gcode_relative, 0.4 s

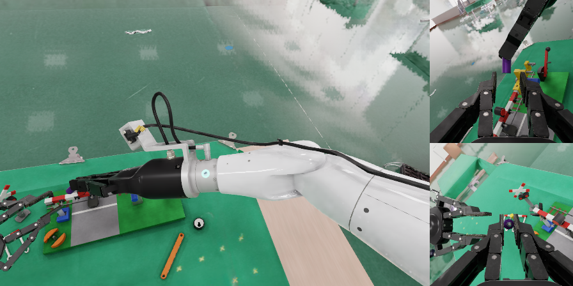R 537 108 272, 32 88 -34, 65 -46 -60, 13. L 508 160 264, 61 -77 -19, -76 -48 -44, 30. Camera 231 -48 742, 59 -23 -77, -24 -97 9

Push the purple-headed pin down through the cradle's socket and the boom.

T1 G91 G1 X0.0 Y0.0 Z0.0 A0.0 B0.0 C0.0 S0.0
T2 G91 G1 X12.6 Y-13.3 Z-3.4 A-0.2 B-0.7 C0.2 S30.3
